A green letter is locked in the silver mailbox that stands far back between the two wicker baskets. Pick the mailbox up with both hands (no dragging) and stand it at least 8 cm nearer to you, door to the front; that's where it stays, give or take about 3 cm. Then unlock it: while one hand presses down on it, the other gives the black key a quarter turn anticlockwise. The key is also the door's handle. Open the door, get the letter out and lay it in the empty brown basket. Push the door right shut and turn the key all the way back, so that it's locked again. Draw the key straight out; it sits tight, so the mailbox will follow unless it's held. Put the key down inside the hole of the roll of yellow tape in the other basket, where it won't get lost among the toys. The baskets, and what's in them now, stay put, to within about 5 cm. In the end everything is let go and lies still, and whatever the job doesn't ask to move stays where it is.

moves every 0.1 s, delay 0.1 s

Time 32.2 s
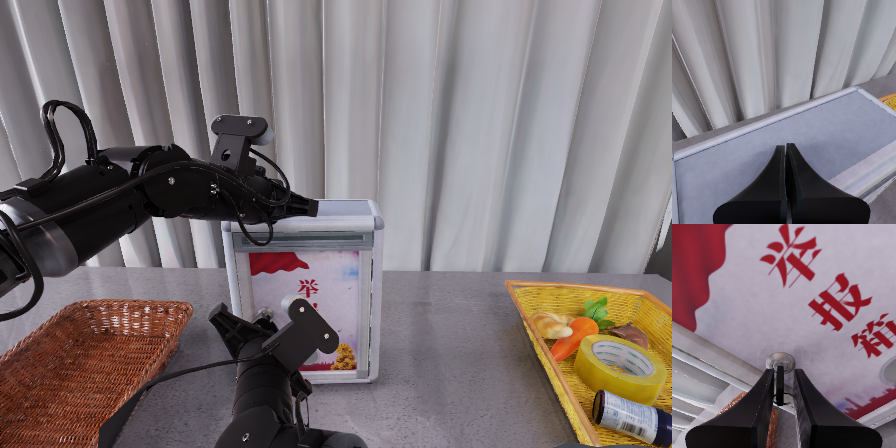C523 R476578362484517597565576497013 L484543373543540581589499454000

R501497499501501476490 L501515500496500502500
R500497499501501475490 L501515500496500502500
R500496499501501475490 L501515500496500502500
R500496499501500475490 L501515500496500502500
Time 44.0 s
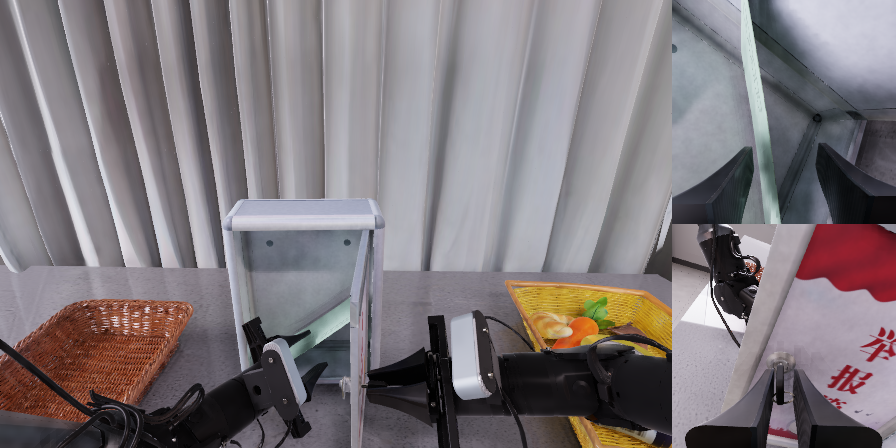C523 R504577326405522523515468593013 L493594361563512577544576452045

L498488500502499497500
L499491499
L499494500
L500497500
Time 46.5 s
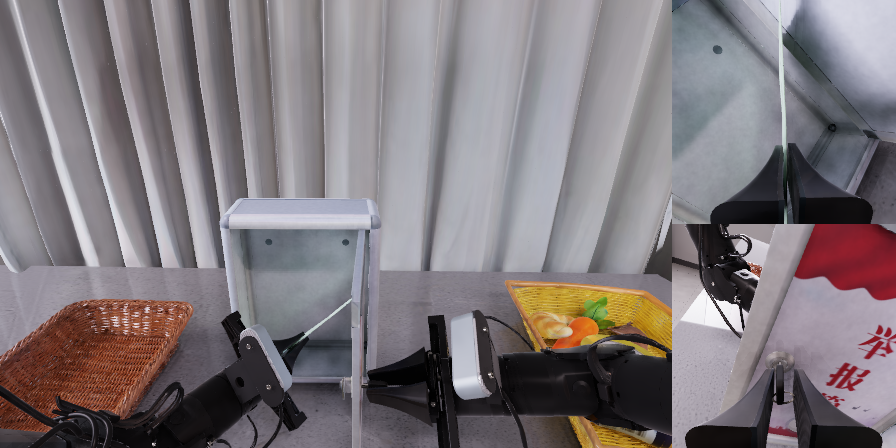C523 R504577326405522523516468593013 L488586358558507581558566453002

L490468470495496486500
L491471467496499490500
L489476465497501493500
L484484467501504499500
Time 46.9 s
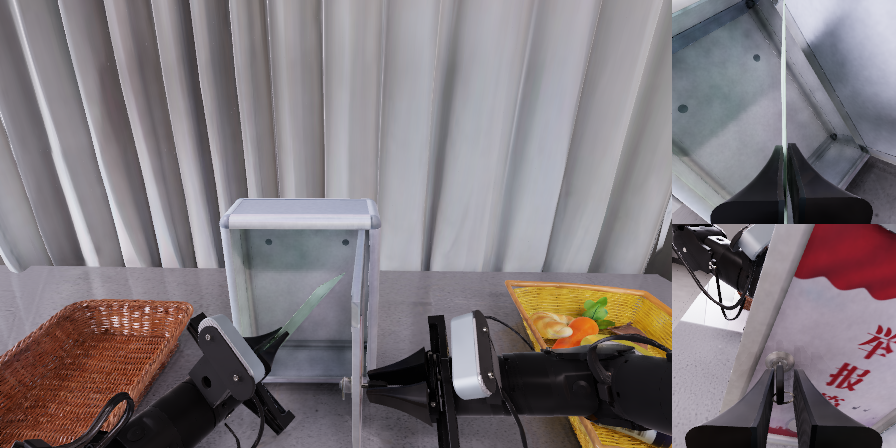C523 R504577326405522523516468593013 L482577348553505584570553452002

L480490469506505505500
L476495472510505511500
L475496473513505514500
L472485478508498512500
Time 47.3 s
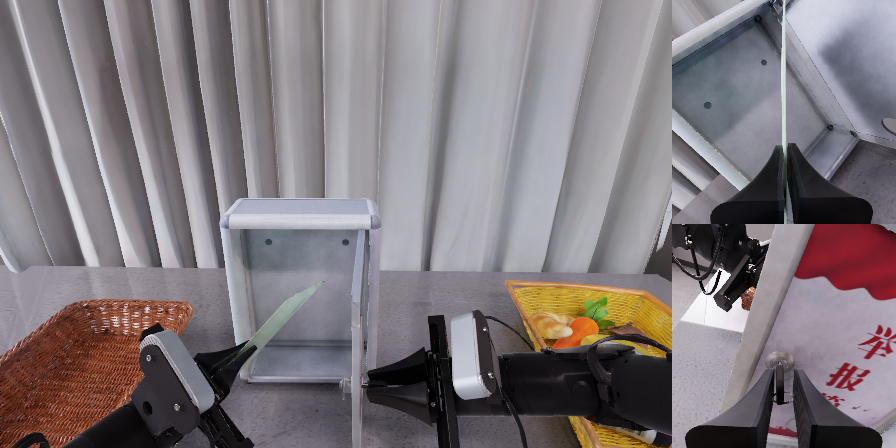C523 R504577326405522523516468593013 L474575338555505583566558452002

L469476483502490510500
L466476488495485508500
L463483493491483508500
L471488497492487506500
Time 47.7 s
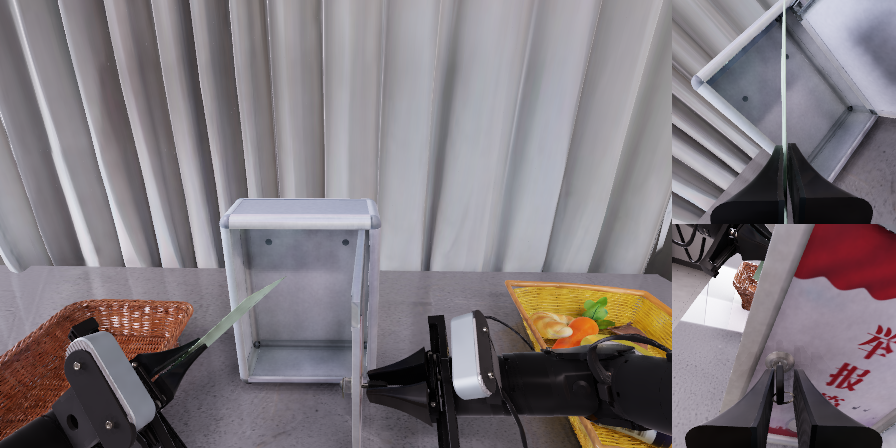C523 R504577326405522523516468593013 L462567331545509589564566461002

L470490499492487505500
L466490500491486505500
L474493502492489504500
L472496504490488505500
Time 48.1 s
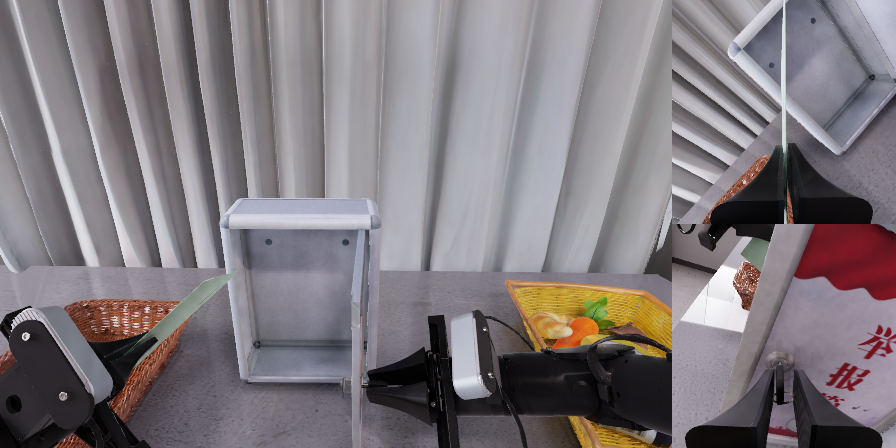C523 R504577326405522523516468593013 L450563328529520594567566465002

L468499506488486505500
L464501511486484505500
L463503515485484505500
L465506521484484506500
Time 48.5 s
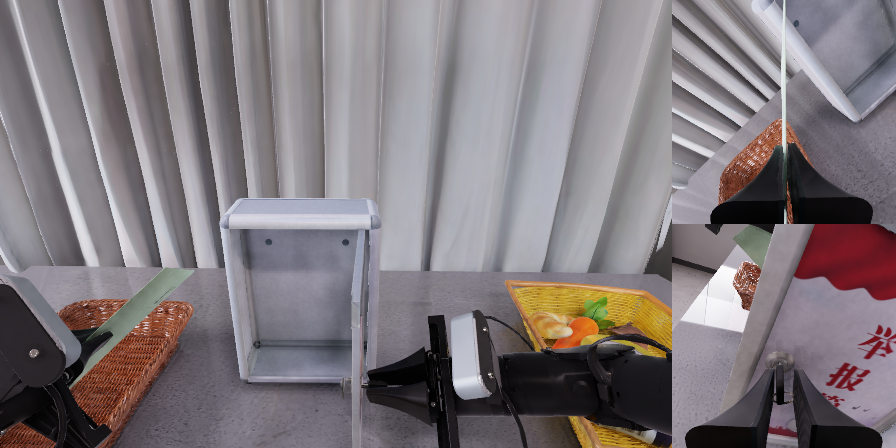C523 R504577326405522524516468593013 L439562328512532594571563469002

L466511526482484507500
L467513530481484506500
L467514533481485507500
L467514535481485508500
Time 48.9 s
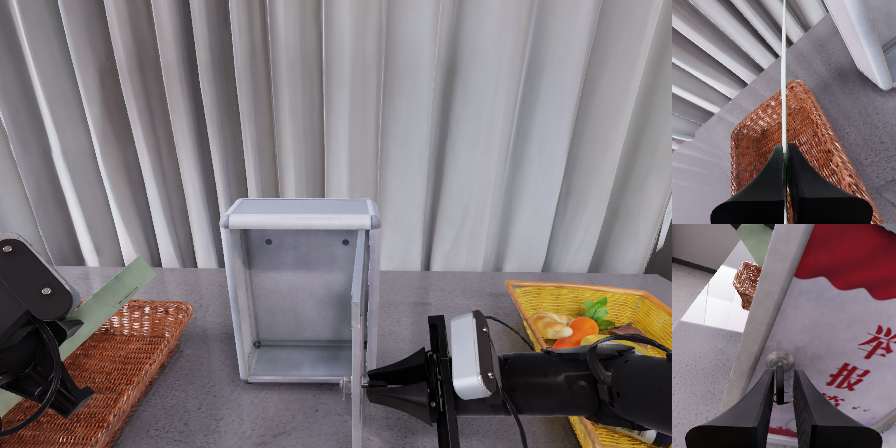C523 R504577326405522524516468593013 L427563334495549587576559471002

L467515536481486508500
L467515535481485509500
L466515533481485509500
L465516531481485509500
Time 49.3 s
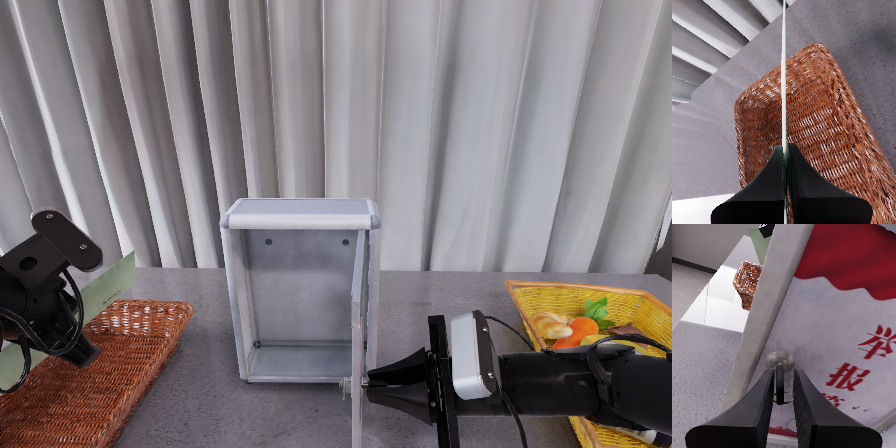C523 R504577326405522524516468593013 L418567344480565573578556472002

L464516528480484509500
L465523523481485509500
L466528518483485509500
L475536510488490509500
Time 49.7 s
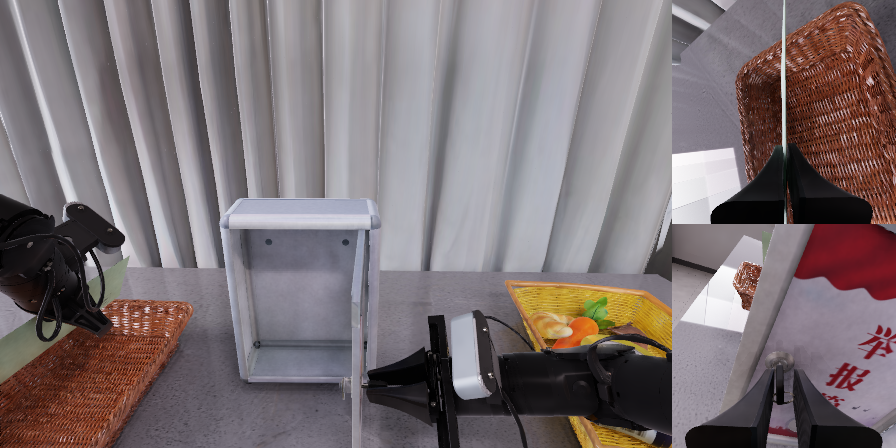C523 R504577326405522524516468593013 L410574354467577555581553474002

L483538504493494508500
L488527500496497507500
L491524500498499507500
L491522500498500507500
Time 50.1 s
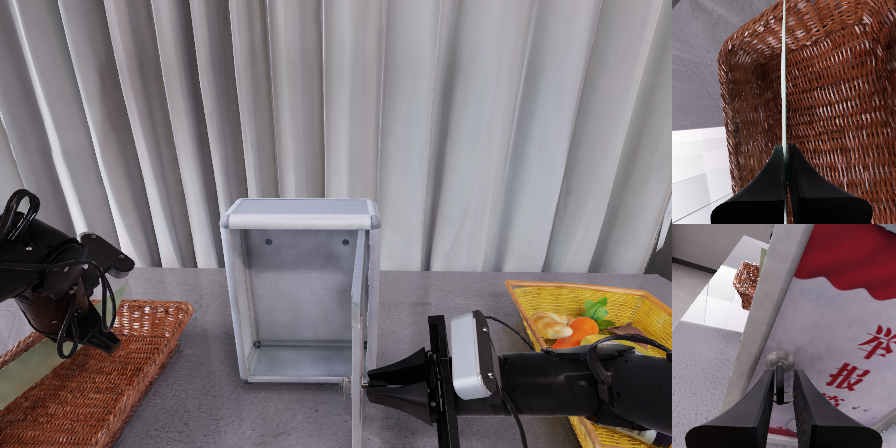C523 R504577326405522524516468593013 L406585355462580547582552477002

L491522500498501507500
L492517499497501507500
L492514499497501507500
L492512499497500507500
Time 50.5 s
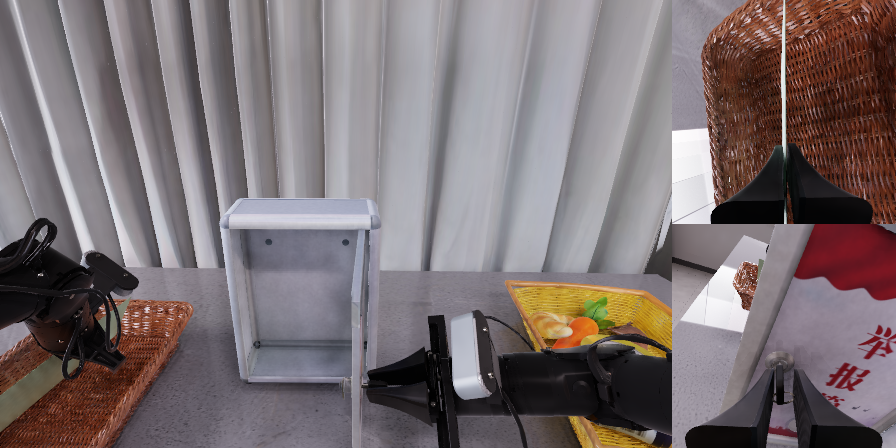C523 R504577326405522524516468593013 L406592355462580547582552478002

L492511499497501507500
L492510498497501507500
L492510498497501507500
L492510498497501507500
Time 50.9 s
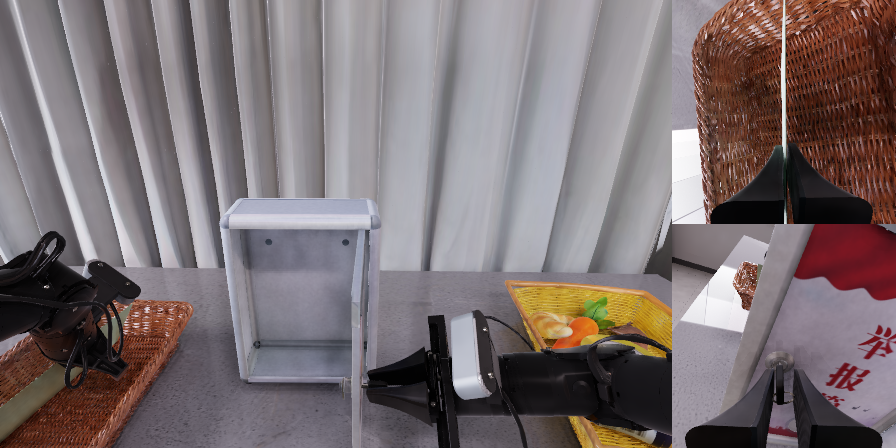C523 R504577326405522524516468593013 L406595356462580547583552478002

L492509498497501507500
L492508497497501507500
L493508496496500507500
L493508496495500506500
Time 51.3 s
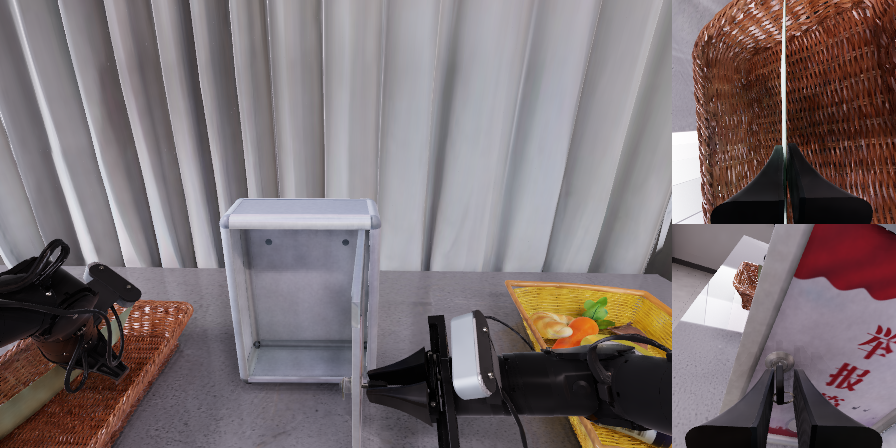C523 R504577326405522524516468593013 L406596356462578549582553478002

L493507496495500506500
L493507496495500506500
L493507496495501506500
L494507495496500505500
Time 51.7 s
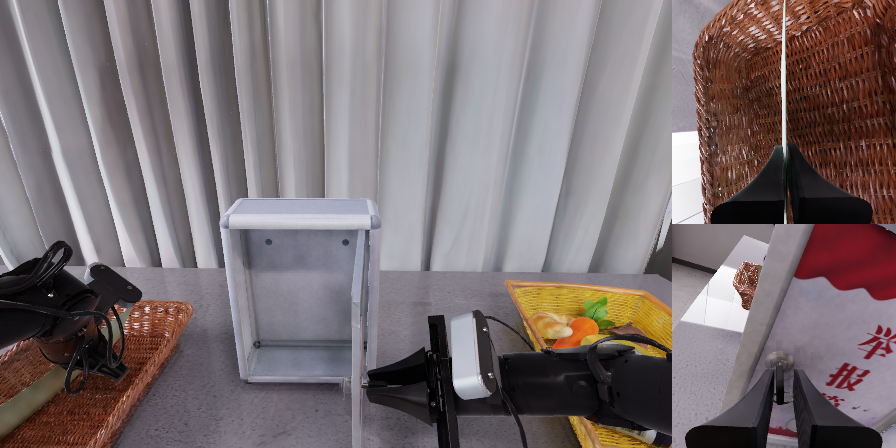C523 R504577326405522524516468593013 L406596356461578549581554478002

L495506495496500504500
L496505495497499502500
L497503496
L498503497
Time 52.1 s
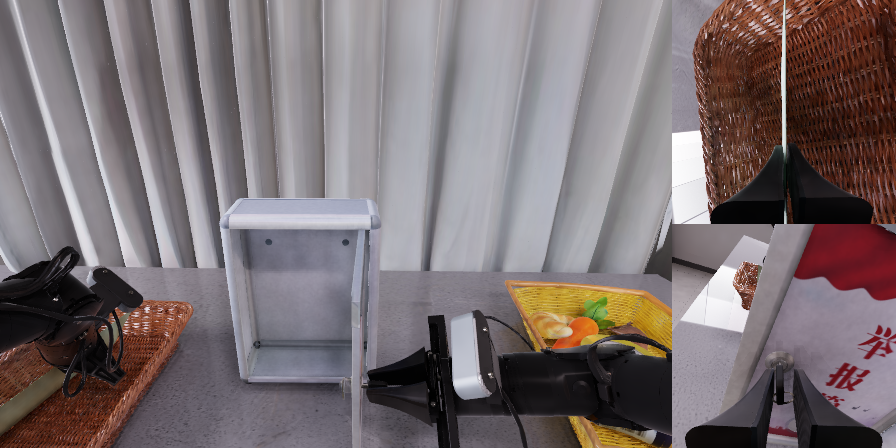C523 R504577326405522524516468593013 L404596356458577547579557476002

L499503497
L500502498
L500502498
L499502498
L499502498
L500502499
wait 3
L500501499500500500525
L500501499500500500525
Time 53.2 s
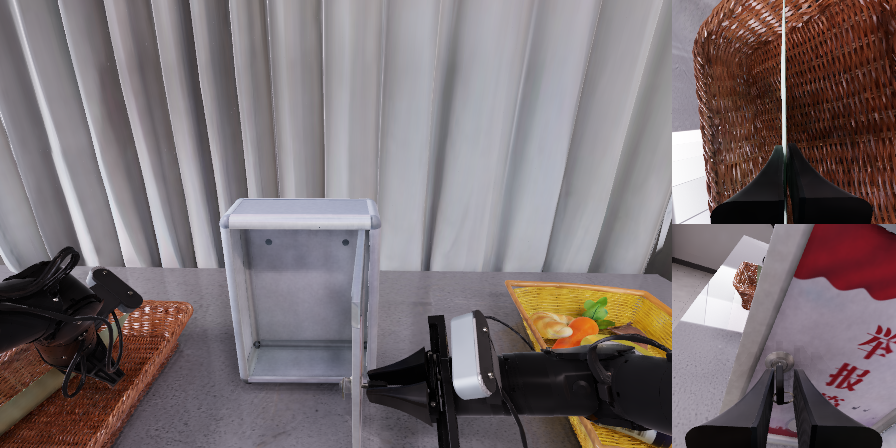C523 R504577326405522524516468593013 L404597355458578546579557476006

L500498501500500500516
L502488507504502500500
L502486508505502501500
L501487507504502501500
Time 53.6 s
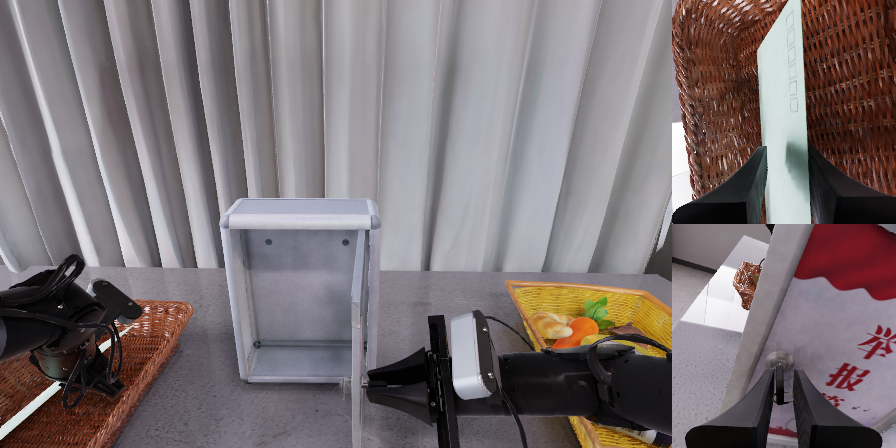C523 R504577326405522524516468593013 L404601353457580542580555475025

L501489506504502501500
L501491505503502501500
L500494503
L505489497
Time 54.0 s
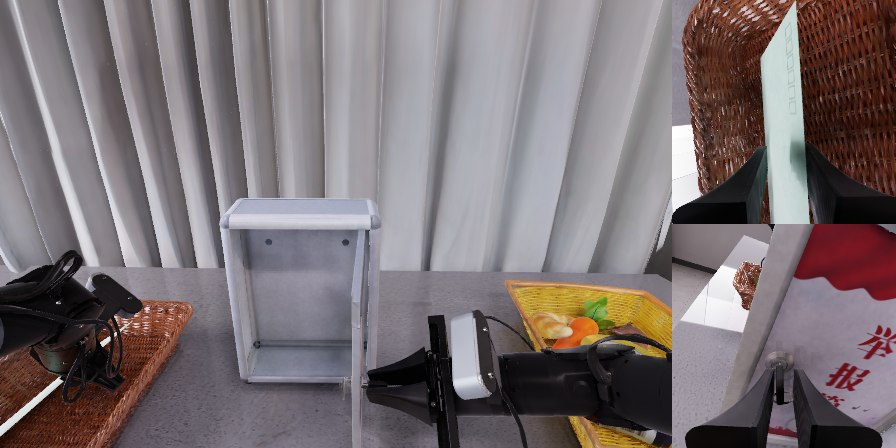C523 R504577326405522524516468593013 L404599354458579544579556476025

L509483491
R489500502500508500490 L512479486
R478500504501516500490 L513479483
R472501507501522500490 L515480483498498495500
